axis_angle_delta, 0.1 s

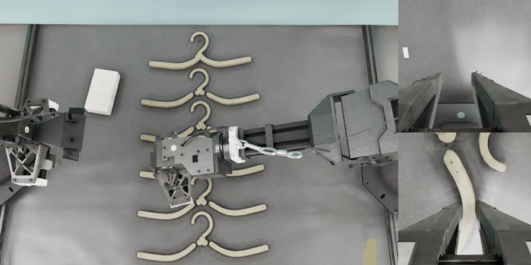R -21 47 18, 1 0 -100, -96 -27 -1, 10. L -1 270 134, 0 -16 -99, -100 1 0, 25. Camera -154 -12 818, 28 1 -96, 2 -100 0

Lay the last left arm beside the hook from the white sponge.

right position: 0.0 -0.3 0.0; rotation: -0.79 -0.34 0.51 0.3; gripper: 0.0
left position: 0.0 0.0 0.0; rotation: 0.96 -0.01 -0.27 0.1; gripper: 2.6
